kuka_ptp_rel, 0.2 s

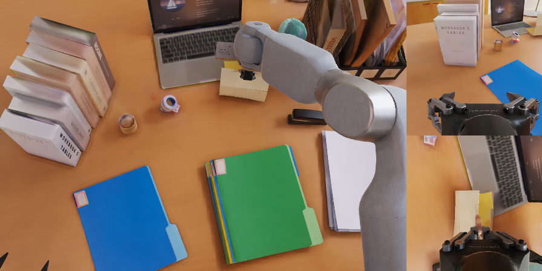R joints -139 -85 57 56 79 -32 -31, 708 -184 152, 33 -11 -94, 89 -29 35, 8. L joints 110 -68 -90 -114 -13 27 67, 304 465 169, 76 -30 -57, -37 -93 -2, 102. Camera 107 72 1251, 36 -8 -93, -21 -98 0

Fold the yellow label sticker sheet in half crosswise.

R: PTP_REL {A1 -4.86, A2 0.13, A3 1.81, A4 -5.19, A5 -3.12, A6 0.64, A7 4.13}
R: GRIP(0.0)
L: GRIP(101.2)
